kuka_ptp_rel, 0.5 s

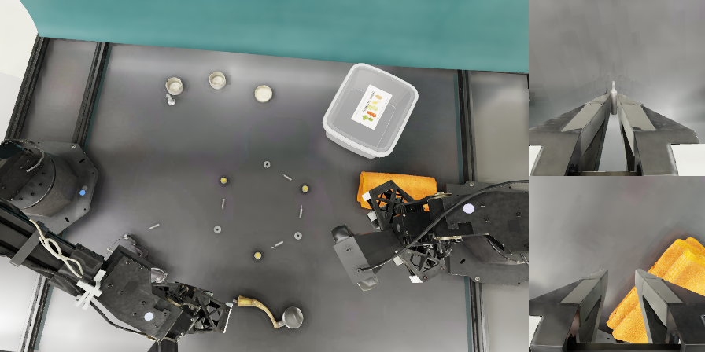R joints 9 -16 40 0 66 -23, -38 -220 119, 0 0 -100, 85 53 0, 19. L joints -29 18 14 0 58 71, -191 112 43, 0 1 -100, 16 99 1, 3. Camera -118 -21 722, 26 4 -96, 10 -99 -1

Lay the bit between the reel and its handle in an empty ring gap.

R: GRIP(20.2)
L: PTP_REL {A1 4.92, A2 0.21, A3 -0.53, A4 0.21, A5 0.27, A6 -14.26}
L: GRIP(0.0)
